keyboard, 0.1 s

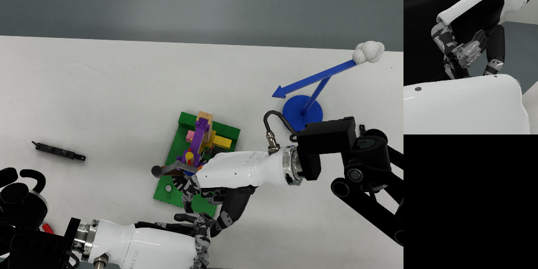R -2 638 54, -51 34 -79, -77 23 60, 32, tips -42 128 184, -42 178 195, -48 131 147, -67 136 137, -87 143 129. L -9 654 38, 49 83 28, 76 -24 -60, 21, tips 18 113 196, 17 170 199, 28 130 154, 49 134 148, 71 139 144. Camera 956, 0 96 30, 100 0 0

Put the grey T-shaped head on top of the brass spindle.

R> z3 L> x21
